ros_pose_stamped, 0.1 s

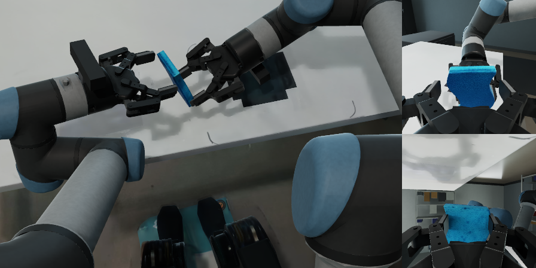R 656 -12 113, -33 91 -26, -94 -34 1, 55. L 657 36 173, 30 -92 -24, -95 -32 5, 85. Camera 142 57 860, 48 -9 -87, -18 -98 0
right_pose: {position: {x: 0.6565, y: -0.0124, z: 0.1132}, orientation: {x: -0.647, y: 0.459, z: 0.499, w: 0.349}}
right_gripper: {position: 0.0549}
left_pose: {position: {x: 0.6570, y: 0.0357, z: 0.1725}, orientation: {x: 0.649, y: -0.444, z: 0.490, w: 0.377}}
left_gripper: {position: 0.0850}

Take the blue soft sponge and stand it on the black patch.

right_pose: {position: {x: 0.6565, y: -0.0122, z: 0.1134}, orientation: {x: -0.647, y: 0.458, z: 0.500, w: 0.349}}
right_gripper: {position: 0.0165}
left_pose: {position: {x: 0.6592, y: 0.0305, z: 0.1688}, orientation: {x: 0.652, y: -0.443, z: 0.485, w: 0.378}}
